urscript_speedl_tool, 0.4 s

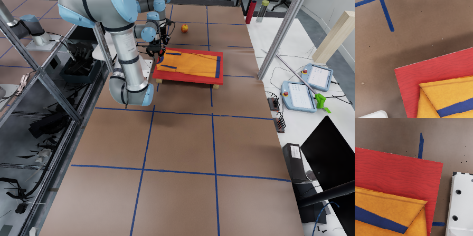R -147 836 1112, 0 100 0, -100 0 -4, 33. L -114 835 1270, 0 100 0, 93 0 -37, 33. Camera 979, 0 82 57, 100 0 0

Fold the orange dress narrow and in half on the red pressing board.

speedl(in_tool([-0.001, 0.001, 0.000, 0.00, 0.00, 0.00]), a=5) # right
rq_move(159) # right
speedl(in_tool([0.000, 0.000, 0.000, 0.00, 0.00, 0.00]), a=5) # left
rq_move(157) # left
